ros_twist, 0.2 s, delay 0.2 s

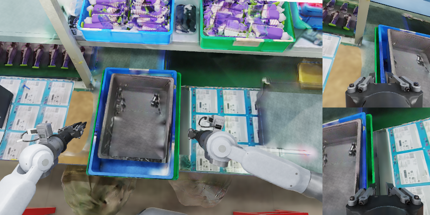R 471 -26 186, 43 27 -86, 8 -96 -26, 23. L 423 425 202, 71 -11 -69, 11 -96 27, 23. Camera 96 37 1227, 40 7 -91, 17 -99 0

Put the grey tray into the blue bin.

finished: true
